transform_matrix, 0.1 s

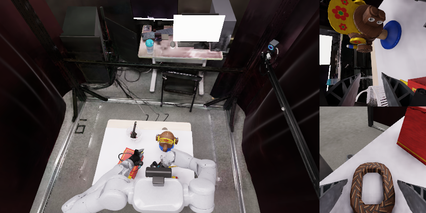R 187 66 53, -46 64 -62, 81 59 0, 78. L 335 140 209, 75 -47 -46, -49 8 -87, 32. Camera -105 -16 1518, 54 3 -84, 4 -100 -1
right matrix: -0.362 0.810 -0.462 0.187 0.502 0.587 0.636 0.066 0.786 -0.002 -0.619 0.053; gripper: 0.078
left matrix: -0.446 -0.488 0.750 0.335 -0.879 0.079 -0.471 0.140 0.170 -0.869 -0.464 0.209; gripper: 0.032

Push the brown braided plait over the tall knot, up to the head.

right matrix: -0.360 0.813 -0.457 0.186 0.508 0.582 0.635 0.068 0.782 -0.004 -0.623 0.049
left matrix: -0.446 -0.489 0.749 0.334 -0.878 0.080 -0.471 0.140 0.170 -0.868 -0.466 0.209
